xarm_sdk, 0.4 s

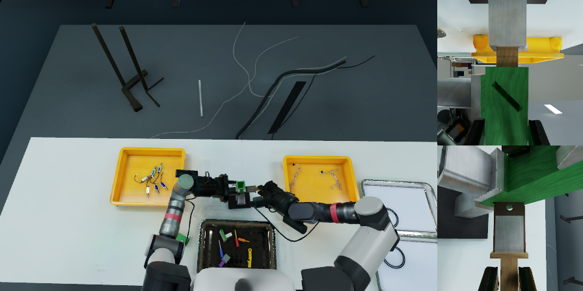R 404 -103 135, 56 57 -60, 70 6 71, 15. L 398 2 163, 8 -94 -34, 100 9 0, 36. Camera 30 56 1309, 45 3 -89, 3 -100 -2
right.set_servo_cartesian([404.0, -102.9, 134.7, 130.0, -21.2, 118.3])
right.set_gripper_position(288)
left.set_servo_cartesian([398.4, 2.1, 163.0, 179.4, 70.0, 94.5])
left.set_gripper_position(672)

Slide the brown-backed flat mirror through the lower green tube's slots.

right.set_servo_cartesian([400.2, -95.1, 135.9, 130.4, -20.0, 117.3])
right.set_gripper_position(0)
left.set_gripper_position(0)
